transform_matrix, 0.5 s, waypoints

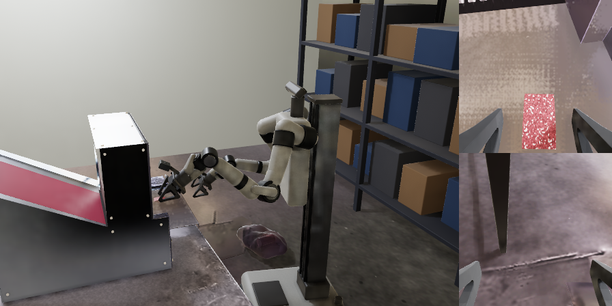R 481 -272 -97, 75 -11 -65, 3 -98 20, 89. L 644 296 152, 79 2 -61, 3 -100 1, 55. Base. Camera 622 1861 891, -14 -93 -34, -99 15 0
right matrix: 0.663 0.033 0.748 0.481 0.172 -0.979 -0.109 -0.272 0.729 0.200 -0.654 -0.097; gripper: 0.089
left matrix: 0.612 0.032 0.790 0.644 0.025 -0.999 0.021 0.296 0.790 0.007 -0.613 0.152; gripper: 0.055
base: 0.000 0.000 0.000

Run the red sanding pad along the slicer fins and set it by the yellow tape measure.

right matrix: 0.662 0.033 0.748 0.481 0.172 -0.979 -0.109 -0.272 0.729 0.200 -0.654 -0.097
left matrix: 0.598 0.034 0.801 0.649 0.021 -0.999 0.027 0.297 0.801 0.000 -0.599 0.150; gripper: 0.056
